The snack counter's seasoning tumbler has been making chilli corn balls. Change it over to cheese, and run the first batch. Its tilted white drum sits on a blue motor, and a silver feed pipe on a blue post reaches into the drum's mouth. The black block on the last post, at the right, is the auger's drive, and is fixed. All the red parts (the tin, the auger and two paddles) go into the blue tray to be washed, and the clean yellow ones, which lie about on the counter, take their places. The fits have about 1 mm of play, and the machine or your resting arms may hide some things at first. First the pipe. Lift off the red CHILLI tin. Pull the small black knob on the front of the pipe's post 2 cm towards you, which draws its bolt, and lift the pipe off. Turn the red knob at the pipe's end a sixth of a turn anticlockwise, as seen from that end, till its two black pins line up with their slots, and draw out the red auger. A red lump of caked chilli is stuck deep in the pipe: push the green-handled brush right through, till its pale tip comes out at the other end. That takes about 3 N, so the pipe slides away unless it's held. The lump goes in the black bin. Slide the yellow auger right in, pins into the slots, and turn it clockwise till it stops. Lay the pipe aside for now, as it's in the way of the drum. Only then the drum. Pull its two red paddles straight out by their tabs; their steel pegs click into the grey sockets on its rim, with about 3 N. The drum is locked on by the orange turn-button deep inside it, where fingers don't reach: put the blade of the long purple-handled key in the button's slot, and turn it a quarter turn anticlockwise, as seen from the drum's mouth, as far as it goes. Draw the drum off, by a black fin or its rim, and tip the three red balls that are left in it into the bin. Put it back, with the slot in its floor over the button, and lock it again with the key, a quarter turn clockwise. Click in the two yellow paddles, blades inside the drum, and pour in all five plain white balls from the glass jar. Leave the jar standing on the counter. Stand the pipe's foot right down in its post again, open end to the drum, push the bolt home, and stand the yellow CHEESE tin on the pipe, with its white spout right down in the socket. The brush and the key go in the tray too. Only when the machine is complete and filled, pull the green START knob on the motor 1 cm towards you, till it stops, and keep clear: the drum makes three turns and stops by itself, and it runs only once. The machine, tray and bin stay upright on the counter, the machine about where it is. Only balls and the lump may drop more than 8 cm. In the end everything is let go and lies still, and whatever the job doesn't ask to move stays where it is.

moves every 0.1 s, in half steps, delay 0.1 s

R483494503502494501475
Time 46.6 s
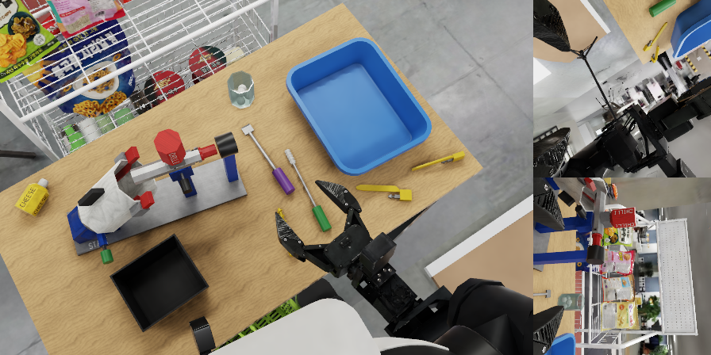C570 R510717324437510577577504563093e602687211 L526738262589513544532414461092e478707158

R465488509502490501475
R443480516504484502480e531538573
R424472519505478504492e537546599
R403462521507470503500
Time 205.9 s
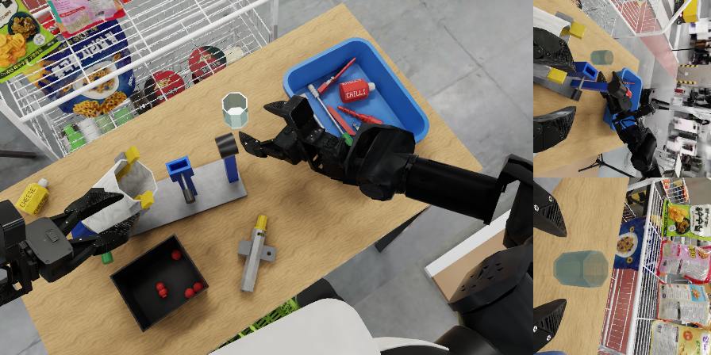C570 R490753378434548557565499576079e602688301 L446706312568542560569488429044e401658191

L606586459465480500500e509530495
L605578466464480506500
L604582463461482509500
L596580466460484515500
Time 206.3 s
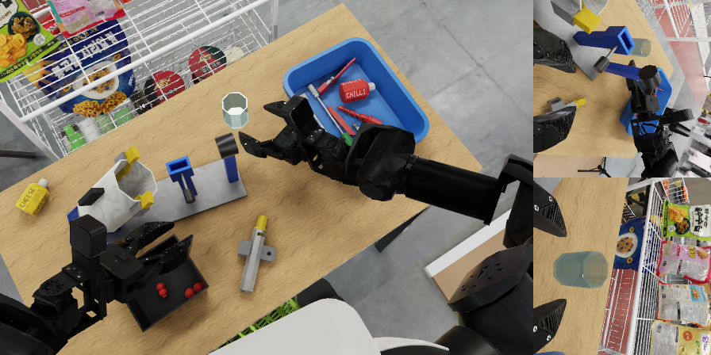C570 R490753378434548557565499576079e602688301 L468727305554562557583472451044e403664194

L589576467459486519500
L580564472462488522500
L570560476463488525500
L562556479460490530500e560540612
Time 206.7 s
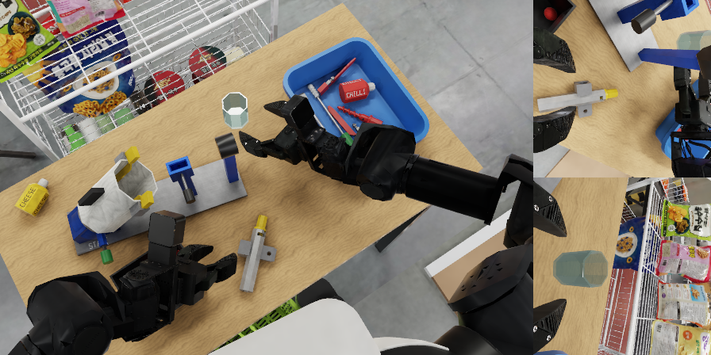C570 R490753378434548557565500576079e602688301 L483742299535584541592476470044e410670212

L555554479460492535500e574534620
L547544488464496532500
L531542490466498533500
L513528499477498527500
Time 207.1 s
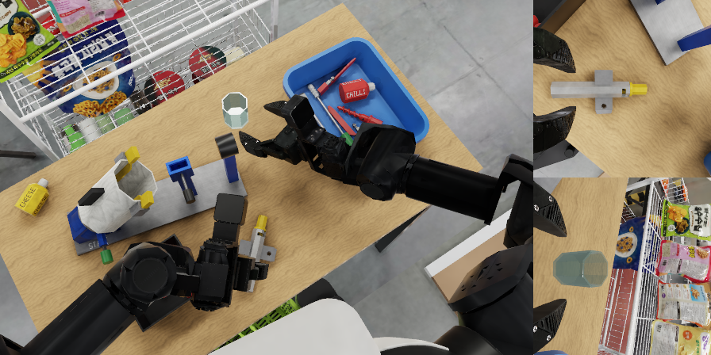C570 R490752378434548557565500576079e602688301 L491751295513597519597491478044e421675231

L510520498484500517500
L500510500491500509500
Le503486512
Le496488505
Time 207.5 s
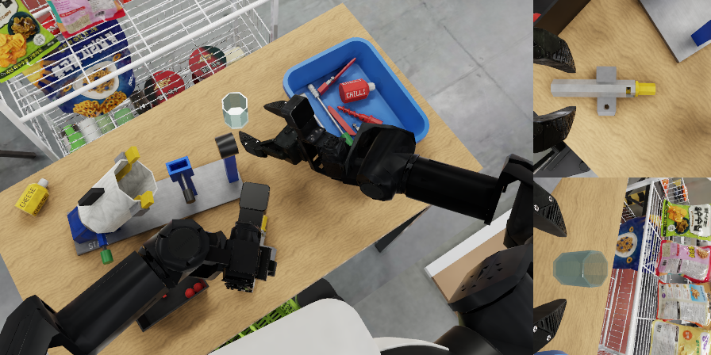C570 R490752378434548557565500576079e602688301 L492754295502600509598500479044e429673241

hold
hold
hold
hold
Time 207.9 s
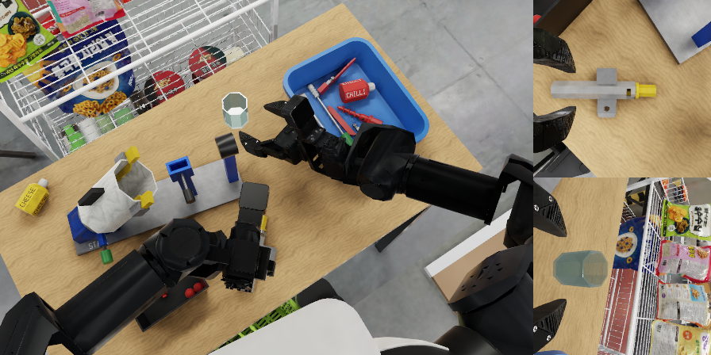C570 R490752378434548557565500576079e602688301 L492754295502600509598500479044e429672242

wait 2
L499516502
L500534504
L497550503
L497554503
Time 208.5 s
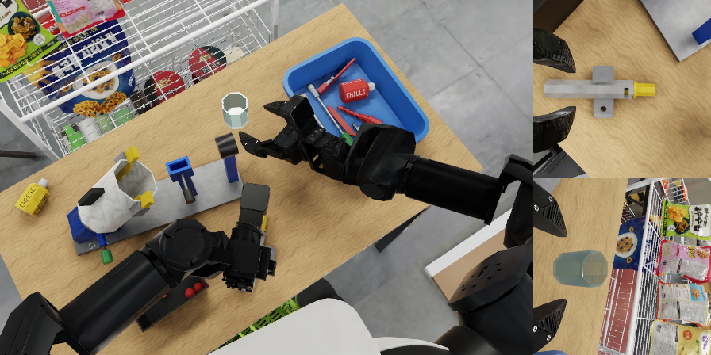C570 R490752378434548557565500576079e602688301 L492758296502600510598500479044e430673242

L497544501
L498534499
L498518499500500500460
L498508499500500500460
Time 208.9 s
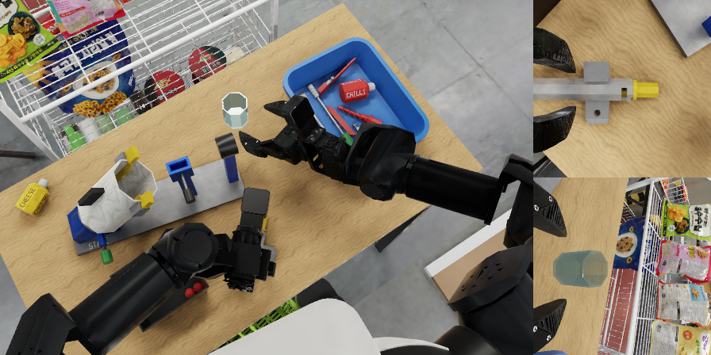C570 R490752378434548557565500576079e602688301 L492766297502600510598500479039e433676242

L498502499500500500466
L496502498500500500473
L496502498500500500473
L498502499499500502473
hold
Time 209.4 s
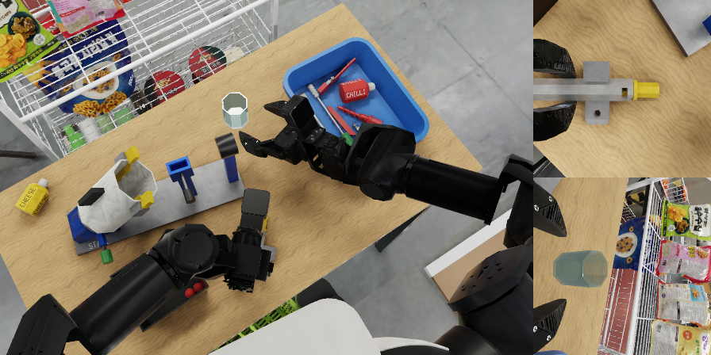C570 R490752378434548557565500576079e602688301 L492766297502599510598500479028e433676242

hold
L496502498
L496502498
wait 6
L498478499
L498456499
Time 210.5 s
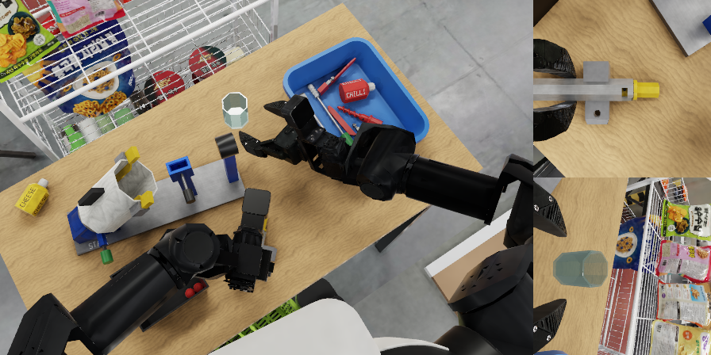C570 R490752378434548557565500576079e602688301 L492765296501600508598501479028e432675242

L496432514516510503490
L492420523529520509490
L479412532539528515490
L468404543548534519490
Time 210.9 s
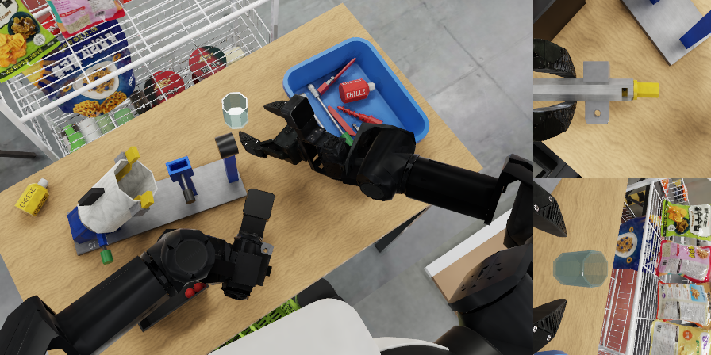C570 R490752378434548557565500576079e602688301 L489752299496597525594513468028e426671240

L459400548550536526490
L458400549550536531490e462448487
L457402553549534533490e467448490
L449406550547530538490
